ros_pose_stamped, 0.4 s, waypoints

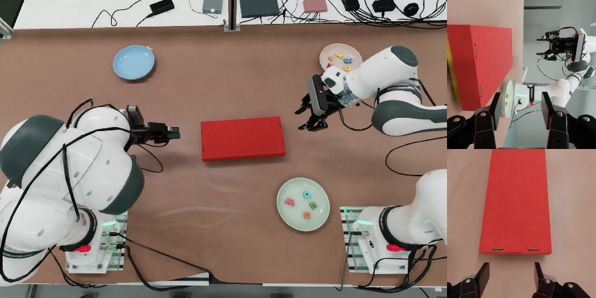R 359 -237 174, -4 46 -88, 100 7 -1, 60. L 325 213 152, 7 -99 -12, 1 -12 99, 49. Camera -12 26 938, 33 2 -94, -1 -100 -2
right_pose: {position: {x: 0.3588, y: -0.2366, z: 0.1740}, orientation: {x: -0.662, y: -0.710, z: -0.160, w: 0.179}}
right_gripper: {position: 0.0597}
left_pose: {position: {x: 0.3248, y: 0.2130, z: 0.1515}, orientation: {x: 0.748, y: 0.028, z: 0.021, w: 0.662}}
left_gripper: {position: 0.0493}

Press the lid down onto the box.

right_pose: {position: {x: 0.3585, y: -0.2373, z: 0.1733}, orientation: {x: -0.662, y: -0.710, z: -0.159, w: 0.178}}
right_gripper: {position: 0.0604}
left_pose: {position: {x: 0.3247, y: 0.2130, z: 0.1514}, orientation: {x: 0.748, y: 0.028, z: 0.022, w: 0.662}}
left_gripper: {position: 0.0496}
